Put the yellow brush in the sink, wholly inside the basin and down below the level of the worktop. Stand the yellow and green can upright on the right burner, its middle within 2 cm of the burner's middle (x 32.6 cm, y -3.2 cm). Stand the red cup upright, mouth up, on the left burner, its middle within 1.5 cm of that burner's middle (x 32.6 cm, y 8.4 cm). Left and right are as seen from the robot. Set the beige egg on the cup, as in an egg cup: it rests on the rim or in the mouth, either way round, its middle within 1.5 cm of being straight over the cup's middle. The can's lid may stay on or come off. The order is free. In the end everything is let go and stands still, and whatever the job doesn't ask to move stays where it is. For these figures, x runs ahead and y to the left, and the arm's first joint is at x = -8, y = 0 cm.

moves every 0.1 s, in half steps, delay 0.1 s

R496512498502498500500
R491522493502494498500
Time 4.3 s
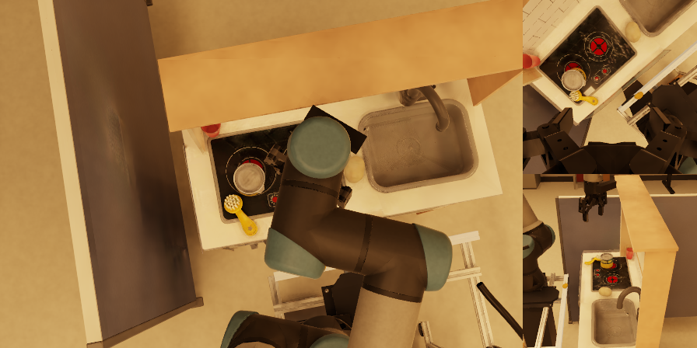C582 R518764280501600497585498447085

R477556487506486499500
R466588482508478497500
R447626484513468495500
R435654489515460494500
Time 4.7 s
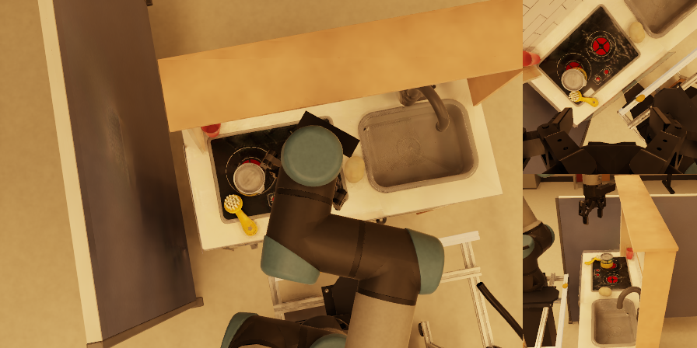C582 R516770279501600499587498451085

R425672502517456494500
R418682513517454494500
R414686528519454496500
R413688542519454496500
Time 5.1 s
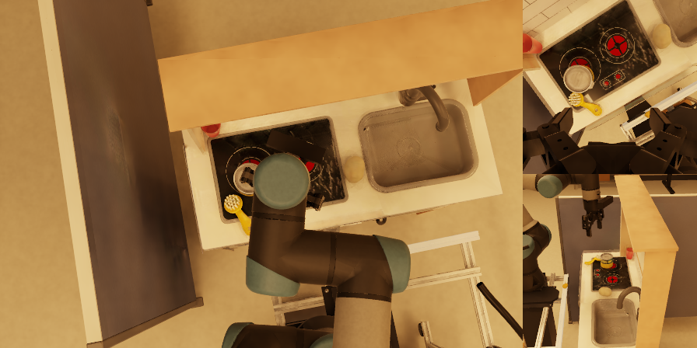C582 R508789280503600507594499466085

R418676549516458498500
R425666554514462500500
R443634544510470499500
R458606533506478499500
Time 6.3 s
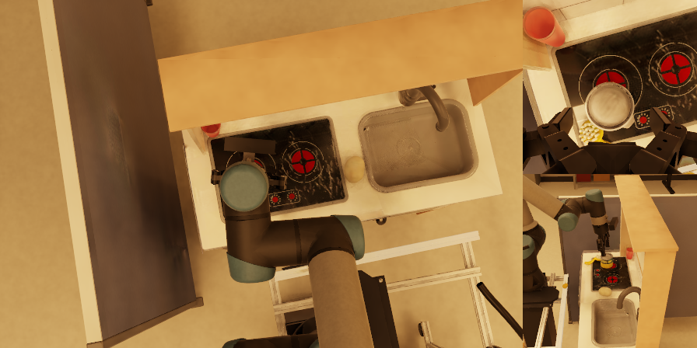C582 R494820290501598517600500491085

hold
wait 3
R502514502
R502528502
R502556504
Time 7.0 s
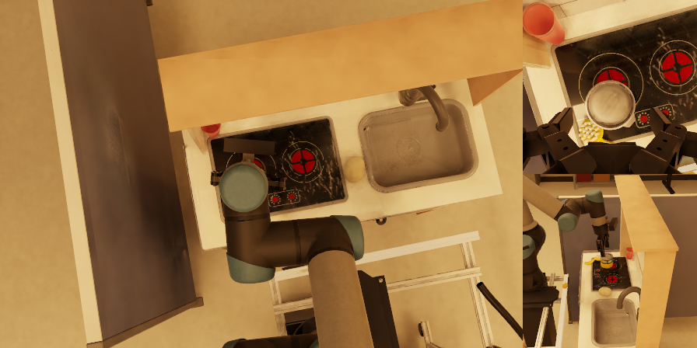C582 R493821289501599517600500491085

R501580508
R501580508
R501574508
R501556506
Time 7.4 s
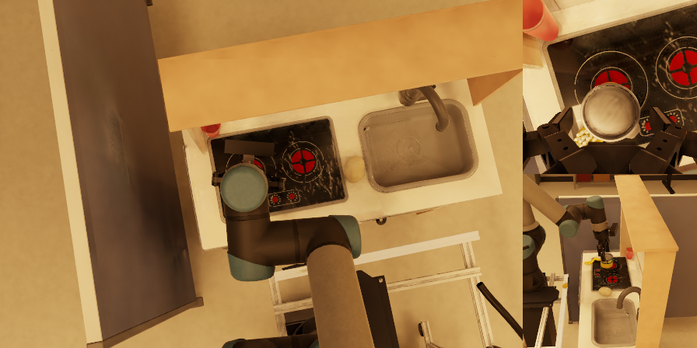C582 R493829290501599517600500491085

R502540504
R502524504502502500460
R502514502502502500460
R502508502502502500460
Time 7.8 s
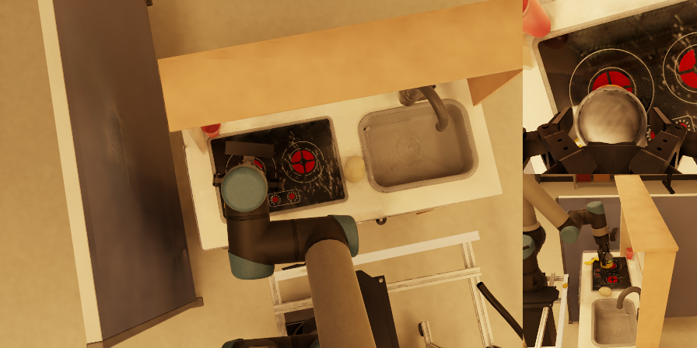C582 R493835290501599517600500491085

R502504502
R502502502500500500460
R502500502500500500460
R502500500500500500460
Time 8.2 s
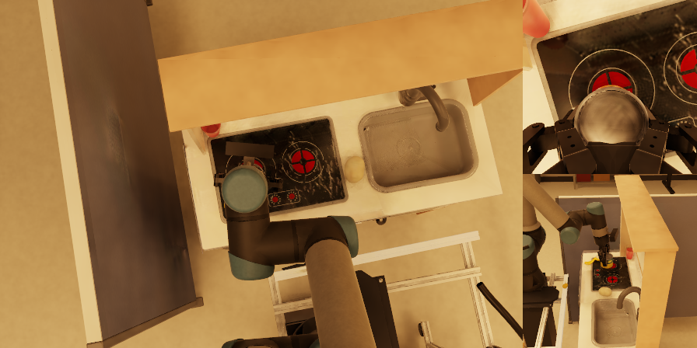C582 R493835291501598518600500491061

R502500500500500500460
R502500500500500500460
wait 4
R502486500
R502470498
R500456498
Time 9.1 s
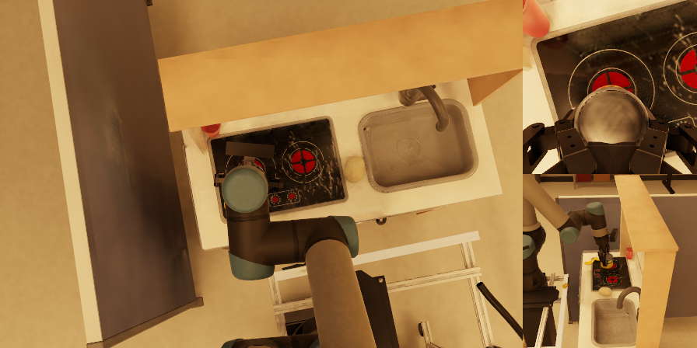C582 R493835291501598517600500491061

R500444498
R500452500
R500464502
R500476502
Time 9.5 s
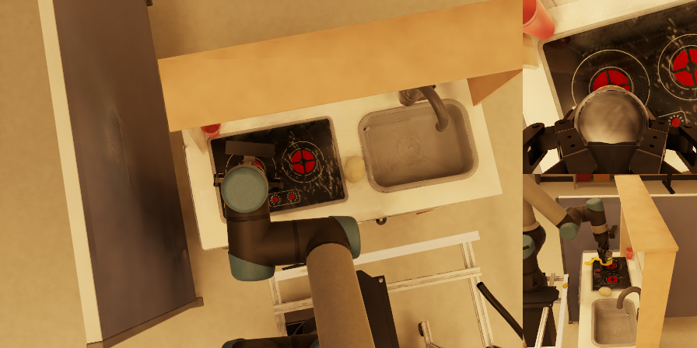C582 R494830290501599517600500491061

R500486504
R500490504
R500492504
R500494504
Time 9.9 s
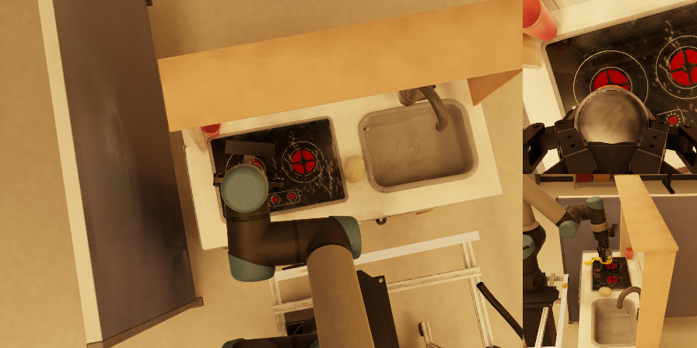C582 R494829290501599517600500491061

R500496502
hold
hold
hold
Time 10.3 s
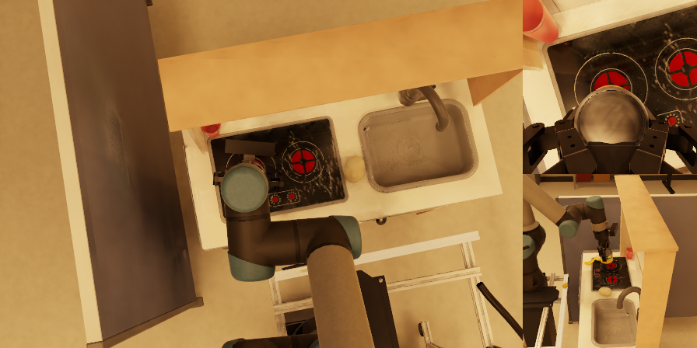C582 R494828290501598518600500491061

hold
R512502503500498500490
R523502509500494500490
R558504521500486500490
R589506532500478500490
R622512542500468500490
R647516551500462500490
